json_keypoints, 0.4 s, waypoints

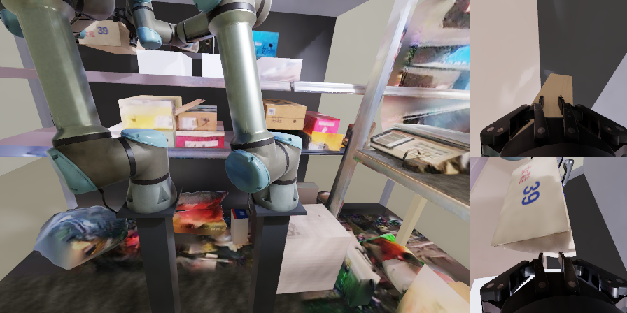R 521 393 149, 83 44 -35, 40 -3 92, 38. L 541 590 153, 84 -47 -26, 31 3 95, 37. Camera -565 -1 -2, 93 -10 -36, -8 -100 5
{"right": {"points": [421.6, 340.5, 190.6, 509.4, 394.3, 122.5, 532.6, 392.5, 175.7]}, "left": {"points": [439.8, 646.0, 184.7, 549.8, 590.3, 180.2, 531.9, 588.8, 125.8]}}

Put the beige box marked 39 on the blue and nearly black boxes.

{"right": {"points": [414.8, 319.0, 209.6, 501.1, 376.4, 142.5, 524.2, 374.5, 195.7]}, "left": {"points": [432.0, 619.5, 207.0, 542.7, 565.1, 203.4, 525.2, 563.9, 148.2]}}
